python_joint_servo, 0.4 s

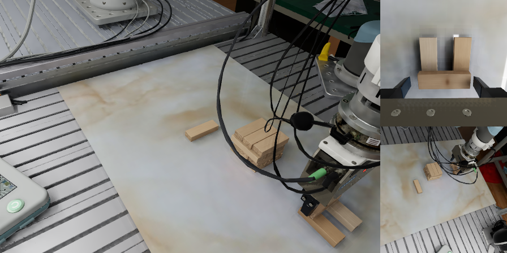R joints 11 -83 109 -116 -90 -78, 466 206 37, 0 0 -100, 100 -1 0, 92. Camera 836 300 443, -46 -59 -67, -82 57 6
arm.servo_j([0.195, -1.445, 1.900, -2.021, -1.566, -1.363])
arm.gripper.move(0.092)

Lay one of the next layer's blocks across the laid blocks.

arm.servo_j([0.115, -1.530, 1.837, -1.874, -1.566, -1.456])
arm.gripper.move(0.093)
